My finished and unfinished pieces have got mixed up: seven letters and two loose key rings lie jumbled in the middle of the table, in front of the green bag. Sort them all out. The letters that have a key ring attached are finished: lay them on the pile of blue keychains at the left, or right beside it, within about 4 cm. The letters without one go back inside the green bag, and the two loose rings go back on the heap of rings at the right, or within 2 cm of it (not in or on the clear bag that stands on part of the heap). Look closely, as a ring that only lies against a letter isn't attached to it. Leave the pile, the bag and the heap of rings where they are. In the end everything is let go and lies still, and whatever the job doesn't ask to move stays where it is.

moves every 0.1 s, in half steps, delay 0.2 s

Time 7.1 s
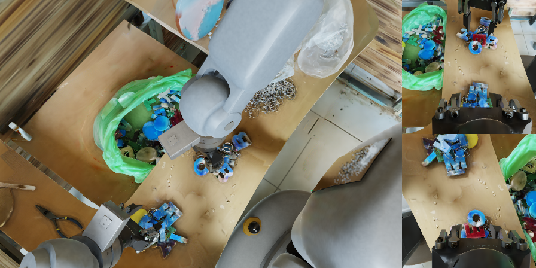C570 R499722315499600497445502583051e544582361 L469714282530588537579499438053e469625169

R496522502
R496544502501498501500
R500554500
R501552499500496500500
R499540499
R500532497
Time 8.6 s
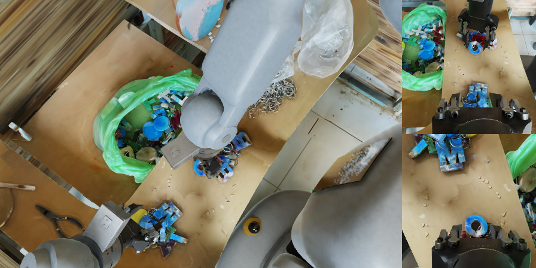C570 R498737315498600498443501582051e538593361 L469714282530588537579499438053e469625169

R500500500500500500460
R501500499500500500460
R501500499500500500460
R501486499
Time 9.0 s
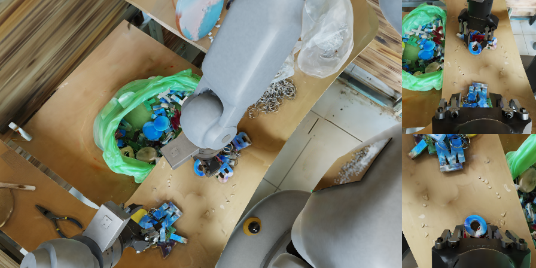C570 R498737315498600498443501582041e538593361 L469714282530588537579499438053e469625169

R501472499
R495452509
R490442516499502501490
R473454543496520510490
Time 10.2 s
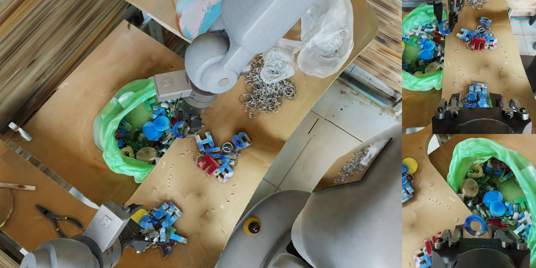C570 R486723335479598495475500597041e555585372 L469714282530588537579499438053e469625169

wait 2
R473508505500506503490
R448518508500512506490
R418532510497520509490
R400540512496524513490
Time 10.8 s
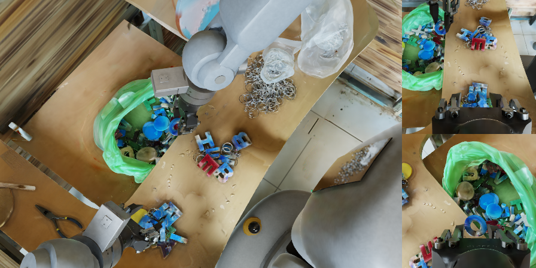C570 R482724336477597495479500598041e554588373 L469714282530588537579499438053e469625169

R413552513497516509490e462580505
R435560510499508504490e469584506
R459566508
R475564503
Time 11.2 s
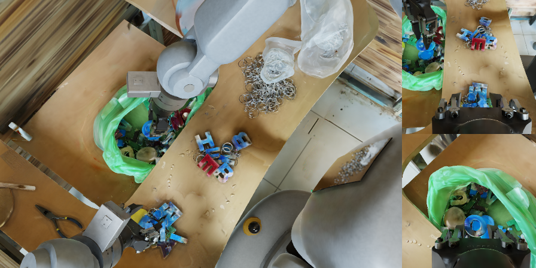C570 R466733338470595496490501600041e546599372 L469714282530588537579499438053e469625169

R487552502
R494540503e500552511
R496520502500500500514e509536514
R500506500499502499510
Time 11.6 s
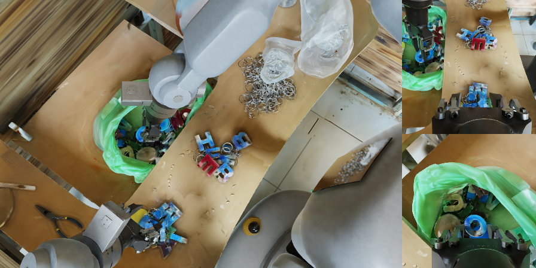C570 R461745339470595497491501600041e541610372 L469714282530588537579499438053e469625169

R497496500500500500508
hold
hold
hold
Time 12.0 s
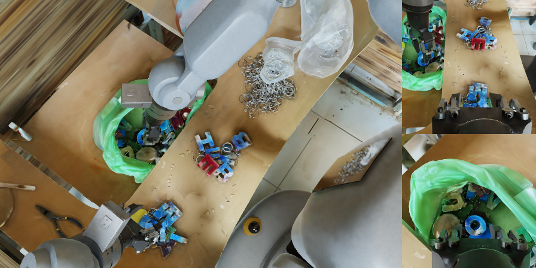C570 R461747339470595496492501600050e542614373 L469714282530588537579499438053e469625169

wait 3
R503474497
R506450494e522478515
R511426491e532462519
R520420488
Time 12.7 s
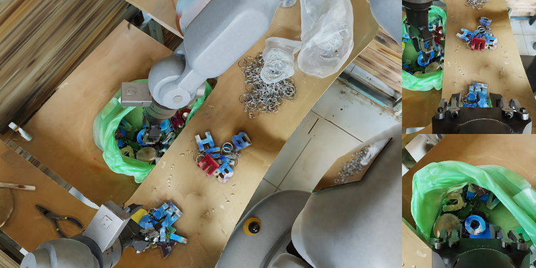C570 R461743339470595497492501600050e543612374 L469714282530588537579499438053e469625169

R541422495499492501500 L517504517499504504500
R564432506499486504500 L535506533495508509500
R597456520497480506500 L565510557489516512500
R615472524496474507500e607442536 L578512572486520514500
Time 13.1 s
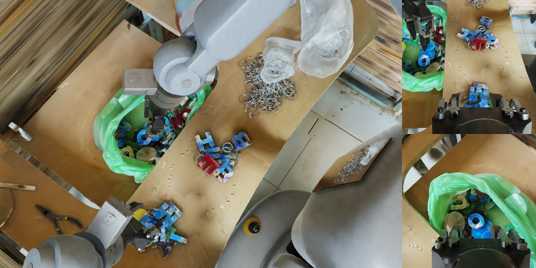C570 R466728338469595496489501599050e553603378 L470714284528589536578500438053e466624172

R628482528496474504500e612442527 L591512581488522516500
R625478528496472504500 L594514584486522517500
R624478530496474504500 L588516579483522520500e459328757
R622478531496476504500 L572516575482522524500
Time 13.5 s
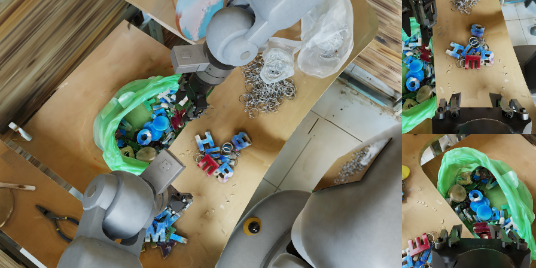C570 R488721345465593488470501595050e575592385 L487717300524594524570501428053e453619198

R619476528494474506500e639474500 L571518579484520523500
R618476530496474507500e643480490 L575518586483520520500e585414736
R617476531496476507500 L566514582486518520500e605434700
R615476530494476506500 L557512582491516519500
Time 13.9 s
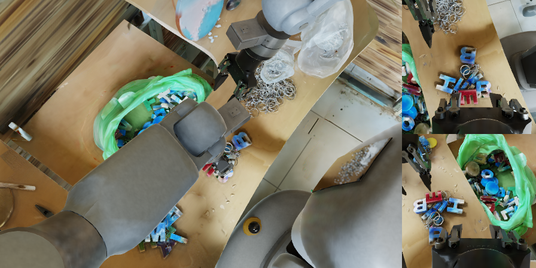C570 R512716352465591478451502587050e603588387 L506720316514599509558500418053e454593248

R601478530496478507500 L542508563493512513500
R588480529496482507500e628530462 L531504546496508507500e562488568
R564484520497488506500e593526470 L509500525e533492532
R540488516499492504500 L500500511
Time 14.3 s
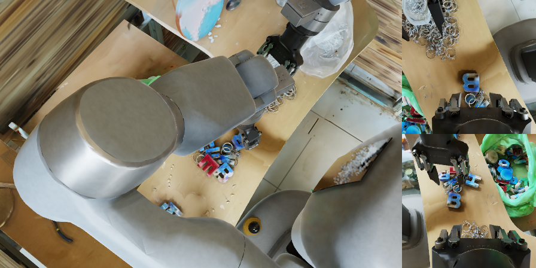C570 R532712358465589471437501578050e629588383 L518722328505600501549499413053e471585277

R517492508 L496500504
R504498504
hold
hold
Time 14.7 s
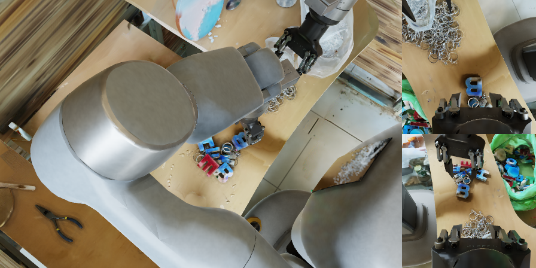C570 R542710361465588467432501573050e641591378 L519722331503600500548499412053e475584281

hold
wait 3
L501522499503496497495
L501544499504492493495
L504554493503492491500e486534509
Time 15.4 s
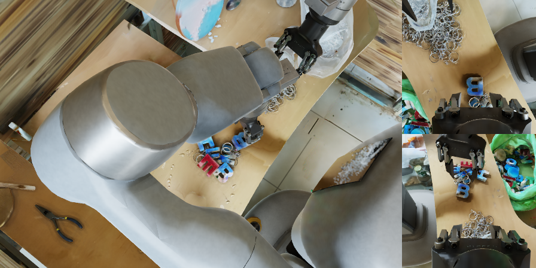C570 R542710361465588467432501573050e641591378 L519723332503600501548499412052e475584281

L504550496503492491500e490532510
L503538500
L503528500
L503522503
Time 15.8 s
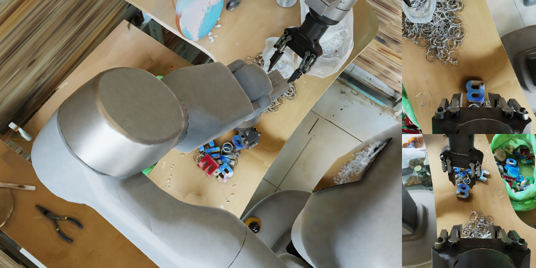C570 R542710361465588467432501573050e641591378 L519731331508600504552499415048e472590282

L503524503
L501516501
L501506501
hold
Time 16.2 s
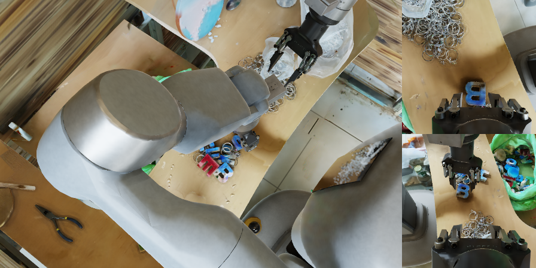C570 R542710361465588467432501573050e641591378 L519737331508600503553498415048e471594284

hold
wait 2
L503500500500502500460
L503500500500502500460
L501500499500500500463
